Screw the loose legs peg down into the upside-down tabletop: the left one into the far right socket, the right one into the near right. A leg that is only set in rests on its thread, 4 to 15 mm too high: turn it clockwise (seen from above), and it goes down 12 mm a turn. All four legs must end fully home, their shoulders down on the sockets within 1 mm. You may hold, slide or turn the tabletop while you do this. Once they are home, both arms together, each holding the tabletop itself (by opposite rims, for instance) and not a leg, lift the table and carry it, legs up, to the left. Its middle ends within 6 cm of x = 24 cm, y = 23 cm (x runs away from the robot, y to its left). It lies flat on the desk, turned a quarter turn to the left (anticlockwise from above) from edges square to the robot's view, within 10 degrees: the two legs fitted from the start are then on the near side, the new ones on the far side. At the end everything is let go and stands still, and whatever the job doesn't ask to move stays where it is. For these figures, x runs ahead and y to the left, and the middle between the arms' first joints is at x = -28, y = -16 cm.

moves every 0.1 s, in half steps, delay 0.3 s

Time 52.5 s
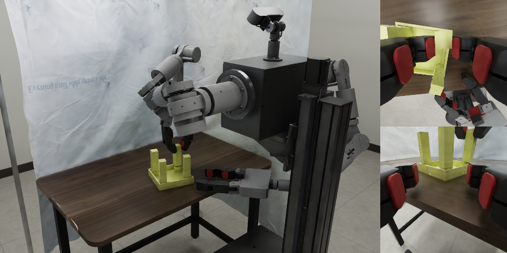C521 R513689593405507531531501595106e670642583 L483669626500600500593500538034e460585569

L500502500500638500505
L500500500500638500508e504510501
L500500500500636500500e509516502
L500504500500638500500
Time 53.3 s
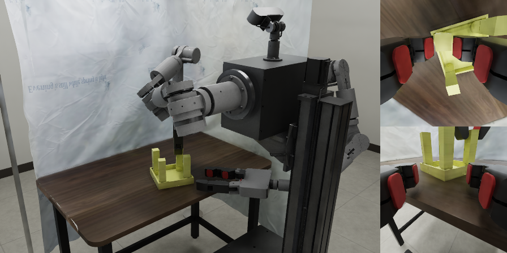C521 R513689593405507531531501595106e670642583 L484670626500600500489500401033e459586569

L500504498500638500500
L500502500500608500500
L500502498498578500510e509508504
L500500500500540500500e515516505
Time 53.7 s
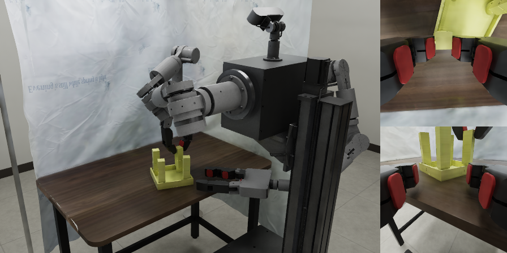C521 R513689593405507531531501595106e670642583 L484670627500600501409500458032e459586569

L502500500500510500500
L500500500500500500540
L500498500500500500540
L500500500500500500540
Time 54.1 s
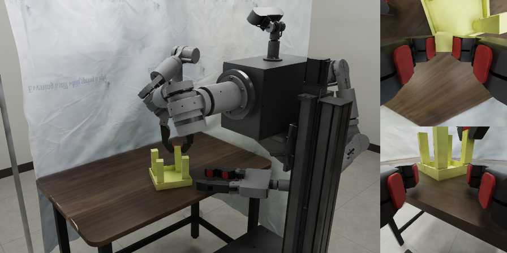C521 R513689593405507531531501595106e670642583 L484670627500600500400500504031e459587569

L500500500500500500534e507508503
L500500500500454500517e513516503
L500500500500410500500
L500500500500350500500
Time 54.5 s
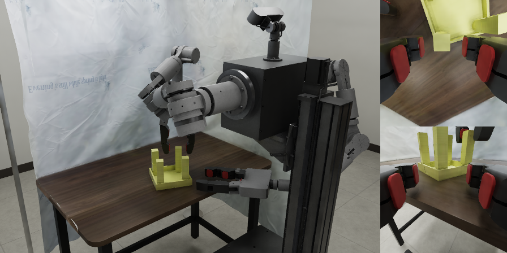C521 R513689593405507531531501595106e670642583 L484670626500600500400500504090e460587569

L500500498500306500500
L500500498500272500500
L501500498500244500500
L501502498500218500500
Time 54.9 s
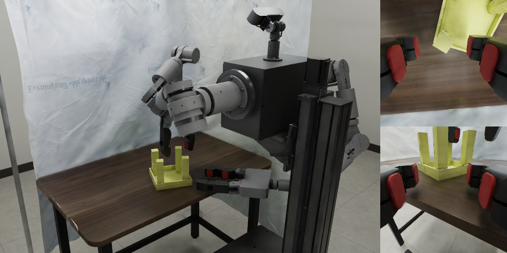C521 R513689593405507531531501595106e670642583 L483670626500600500422500438106e463591570

L500500498500190500500
L500500500500206500500
L500500500500222500500
L500500500500282500500
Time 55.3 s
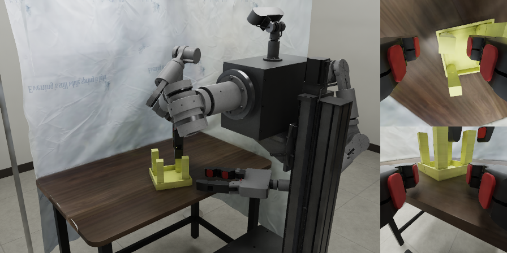C521 R513689593405507531531501595106e670642583 L483670626500600500518500402106e466594570

L500500500500342500500
L500500500500402500500
L500500500500464500500
hold
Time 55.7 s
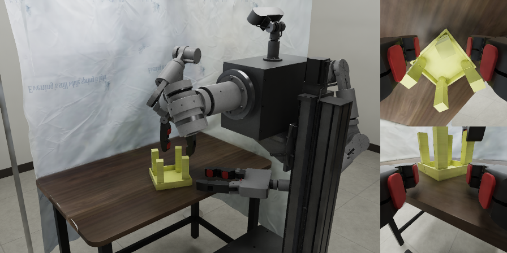C521 R513689593405507531531501595106e670642583 L483670626500600500595500467106e467594570

hold
hold
L504500493500496500460
L507502486500494500460
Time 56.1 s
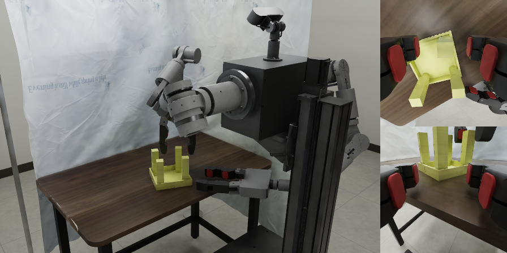C521 R513689593405507531531501595106e670642583 L483670626499600500600501496106e467594570

L506502490500496500482
L501502498500500500464e476484495
L500500500500530500508e468474493
L498498500500558500500
